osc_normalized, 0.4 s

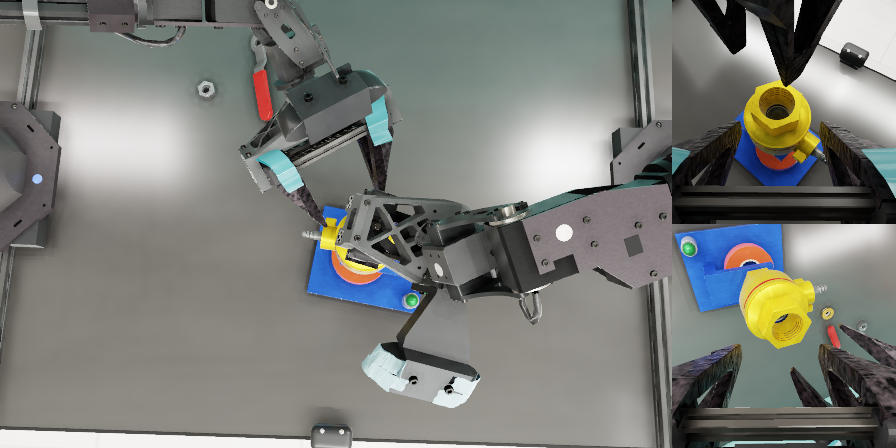R -107 -56 238, 15 30 -94, 22 92 33, 61. L -64 -13 217, -71 -40 -57, -51 86 2, 61. Camera -194 5 811, 18 -1 -98, 3 -100 1

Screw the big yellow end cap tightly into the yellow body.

[0.034, 0.068, -0.014, -0.223, 0.173, -0.317, -0.99, 0.033, 0.165, -0.023, 0.020, -0.202, 0.388, -1.00]
